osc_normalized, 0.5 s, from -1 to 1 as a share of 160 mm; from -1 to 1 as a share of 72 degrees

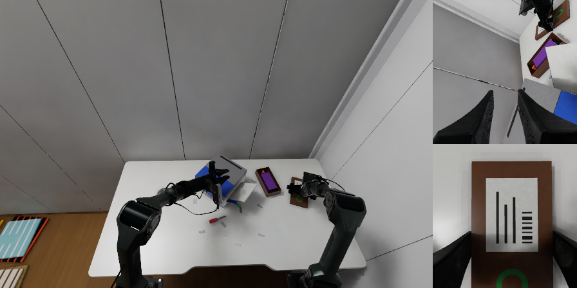R 429 -430 15, 40 -13 -91, -32 -95 0, 88. L 410 -17 232, 47 -86 -19, -48 -7 -88, 27. Camera -84 59 985, 67 -3 -74, -3 -100 2

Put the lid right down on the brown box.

[0.047, 0.120, 0.375, 0.011, 0.002, 0.061, -0.72, 0.000, 0.000, 0.000, 0.000, 0.000, 0.000, 0.44]
